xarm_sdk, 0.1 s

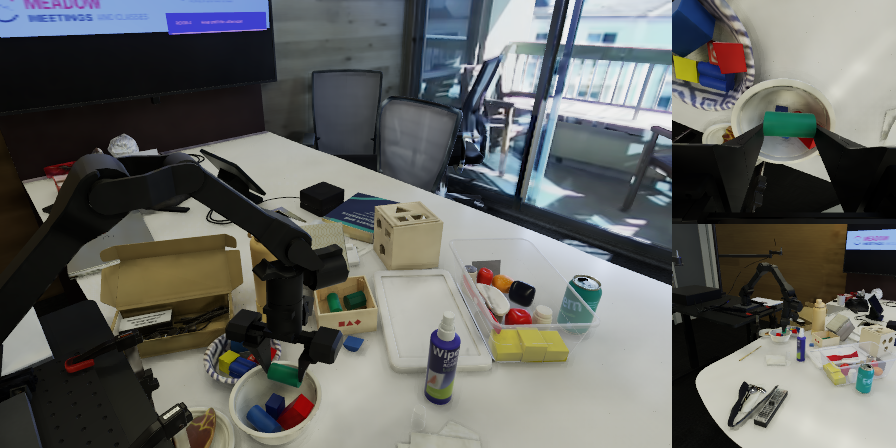R 394 -69 95, -13 -5 -99, 52 -86 -2, 53. Camera 126 -509 638, 59 66 -46, 74 -67 -1
arm.set_servo_cartesian([394.4, -69.5, 94.5, -178.6, 7.6, 31.3])
arm.set_gripper_position(523)

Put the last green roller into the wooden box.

arm.set_servo_cartesian([396.1, -74.0, 107.8, -178.7, 7.7, 31.3])
arm.set_gripper_position(469)
